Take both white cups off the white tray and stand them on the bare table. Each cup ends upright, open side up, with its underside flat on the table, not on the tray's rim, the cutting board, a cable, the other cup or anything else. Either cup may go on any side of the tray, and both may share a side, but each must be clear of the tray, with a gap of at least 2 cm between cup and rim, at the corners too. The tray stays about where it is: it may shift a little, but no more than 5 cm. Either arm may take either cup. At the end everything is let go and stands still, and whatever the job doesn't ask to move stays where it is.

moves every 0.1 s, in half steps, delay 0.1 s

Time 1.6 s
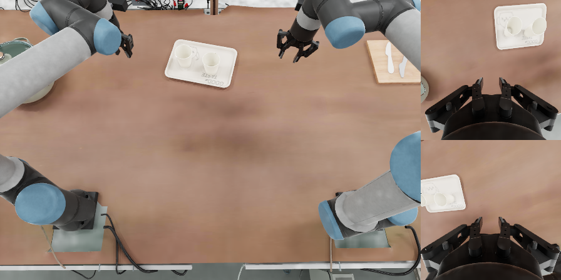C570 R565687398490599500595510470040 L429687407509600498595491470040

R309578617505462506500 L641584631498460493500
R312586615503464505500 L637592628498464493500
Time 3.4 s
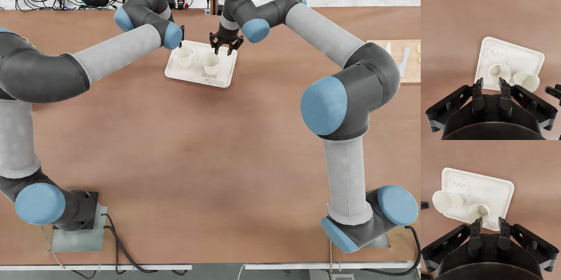C570 R515719428486599500599514500040 L464719439514599500599486500040

hold
hold
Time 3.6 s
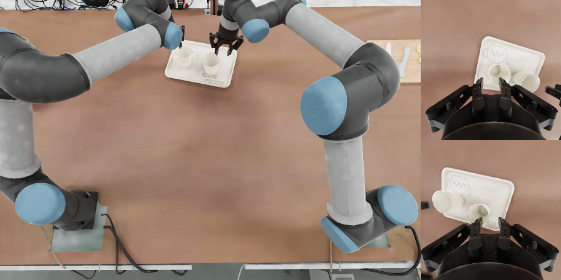C570 R515719428486599500599514500040 L464719439514599500599486500040

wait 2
R494520498 L497520503
R487540500 L494540505
R481564501 L496564505
R479582500 L496582505
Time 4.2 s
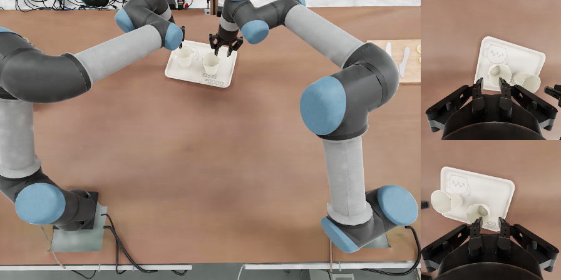C570 R514722428486599500599514500040 L464721439514599500599486500040

R479584500 L499586504
R484582499 L501584502
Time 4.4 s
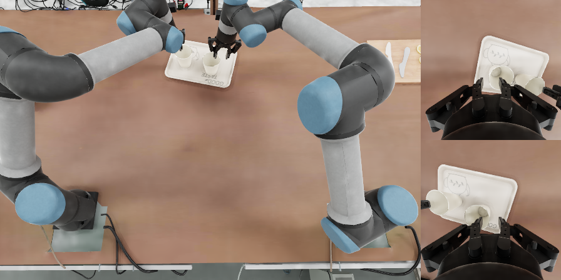C570 R513727428486599500599514500040 L464726440514599500599486500040

R486568498 L502570501
R490556499 L502558499
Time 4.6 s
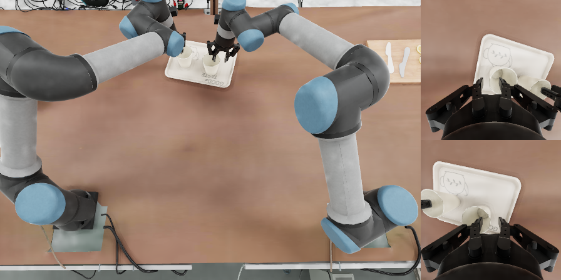C570 R512732428486599500599514500040 L464731440514599500599486500040

R494540500500500500460 L501542498500500500460
R496528499500500500460 L501530498500500500460
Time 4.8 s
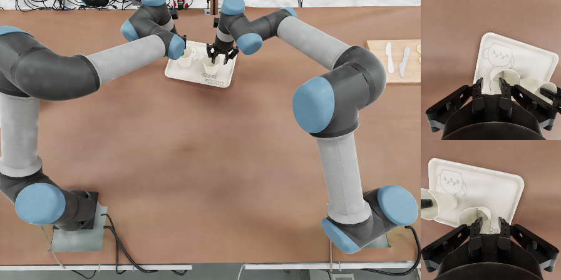C570 R511735428486599500599514500040 L465734440514599500599486500040

R498516499500500500460 L501520498500500500460
R498510499 L499514498
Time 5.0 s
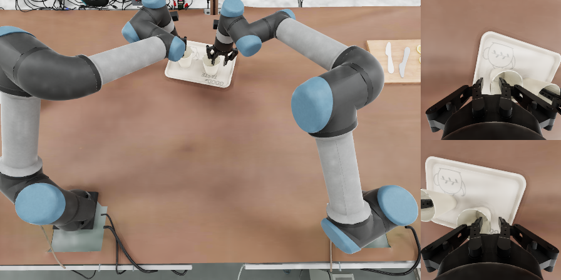C570 R511736428486599500599514500021 L465735440515599500599485500024

R498506499500500500472 L499510496500500500469
R498504499500500500486 L499508496500500500483
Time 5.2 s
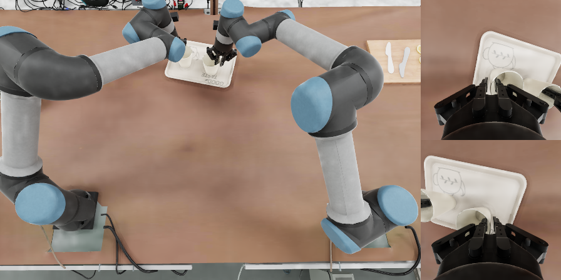C570 R511736428486599500599514500006 L465736440515599500599485500006

R498490499500500500494 L499494496500500500494
R500478500500500500494 L499480498500500500494
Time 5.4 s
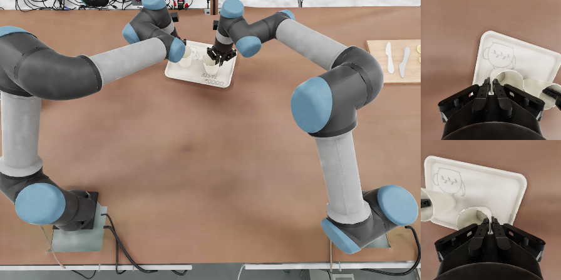C570 R511736428486599500599514500006 L465736440515599501599485500006

R501460498500500500494 L497460497499500502494
R502442499 L495444496
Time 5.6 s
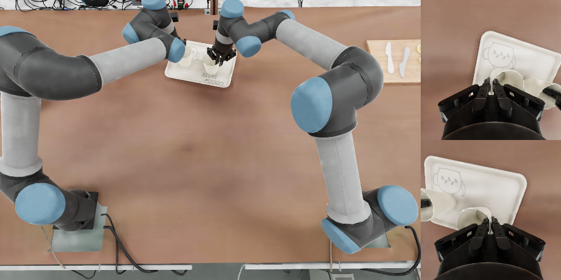C570 R511736428486599500599514500006 L465736440515599500599485500006

R506432500 L492434500
R511428499 L489430503
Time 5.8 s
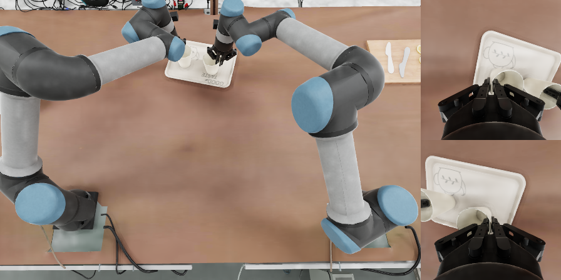C570 R511733428486599499599514500006 L464733439514599500599486500006

R515438500 L486438504
R516446501 L484448506
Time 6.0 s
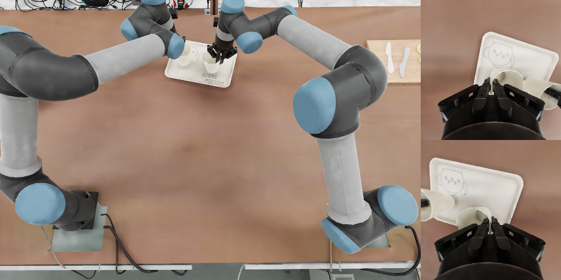C570 R512730427486599499599514500006 L464730439514599499599486500006

R514460502 L486460504
R510470503 L490468505
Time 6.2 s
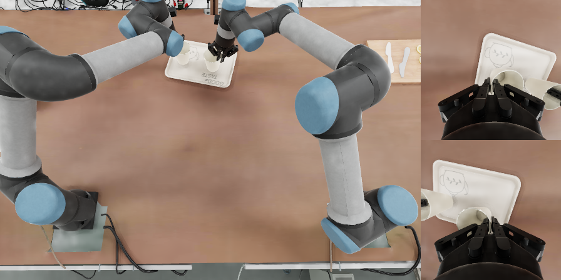C570 R513728427486599499599514500006 L463728439514599499599486500006

R508478502 L494474505
R505482504 L496478505
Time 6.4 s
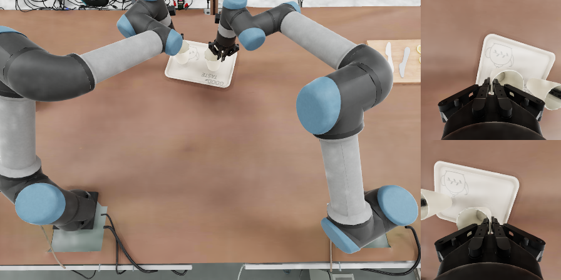C570 R513727427486599500599514500006 L462727439514599499599486500006

R503484503 L497480503
R503486503 L497482503
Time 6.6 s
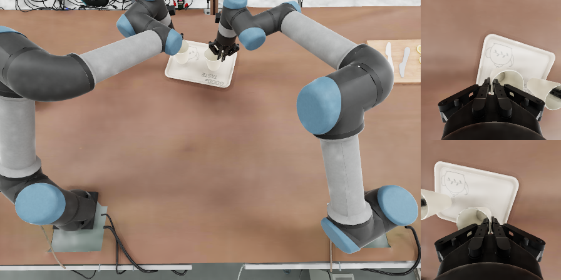C570 R513727427486599500599514500006 L462727439514599499599486500006

R501486502 L499484504
R501490502 L499488504
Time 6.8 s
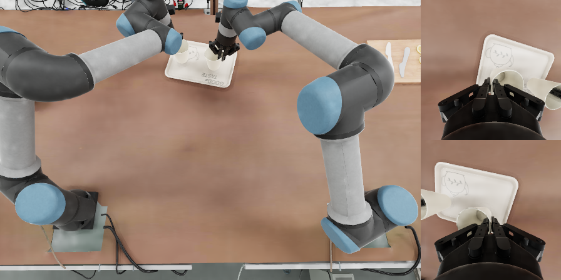C570 R514726427486599500599514500006 L462726440514599500599486500006

R499494502 L499492502
hold
